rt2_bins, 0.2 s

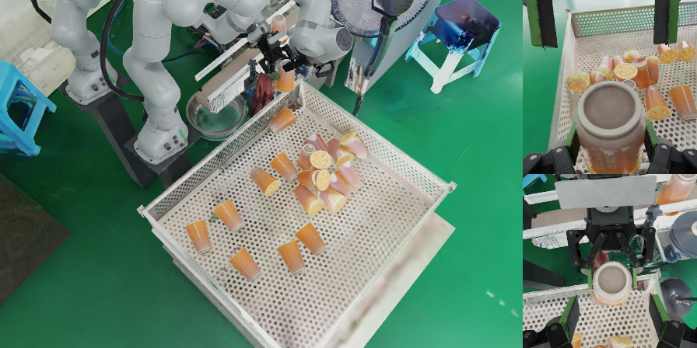R 455 -471 225, 11 61 -79, 98 -17 0, 81. L 458 -440 135, -16 -85 -50, -98 18 0, 72. Camera -459 -1096 1399, 36 30 -88, 65 -76 0

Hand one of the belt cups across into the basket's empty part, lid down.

0 128 128 128 128 128 128 20 128 128 128 128 128 128 165
